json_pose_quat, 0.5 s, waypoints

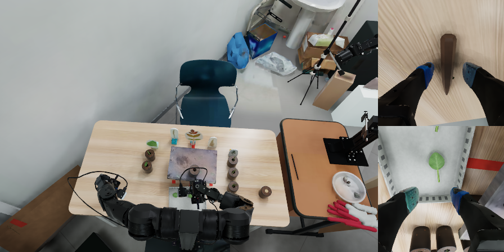R 212 -37 68, 11 3 -99, 98 14 12, 43. L 214 423 14, 2 3 -100, -92 39 -1, 41. Camera -124 15 1309, 52 0 -85, 4 -100 2
{"right": {"position": [0.212, -0.037, 0.068], "rotation": [0.034, 0.656, 0.753, 0.048], "gripper": 0.043}, "left": {"position": [0.214, 0.423, 0.014], "rotation": [0.016, -0.552, 0.834, 0.006], "gripper": 0.041}}

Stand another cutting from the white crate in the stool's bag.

{"right": {"position": [0.214, -0.015, 0.061], "rotation": [0.059, 0.630, 0.774, -0.002], "gripper": 0.042}, "left": {"position": [0.214, 0.425, 0.056], "rotation": [0.018, -0.555, 0.832, 0.002], "gripper": 0.042}}
